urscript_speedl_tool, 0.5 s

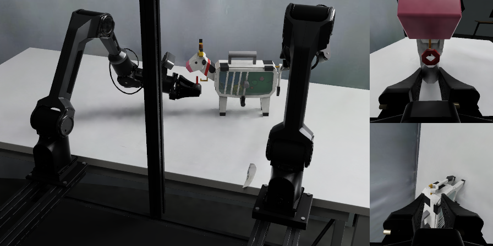R 298 552 1362, -17 69 70, -1 71 -70, 31. L 31 660 1400, 98 22 -3, -2 -1 -100, 28. Camera 740, 0 49 87, 100 0 0

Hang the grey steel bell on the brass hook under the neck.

speedl(in_tool([0.000, 0.000, 0.000, 0.00, 0.00, 0.00]), a=5) # right
rq_move(178) # right
speedl(in_tool([0.002, -0.002, 0.009, 0.00, 0.00, 0.00]), a=5) # left
rq_move(255) # left
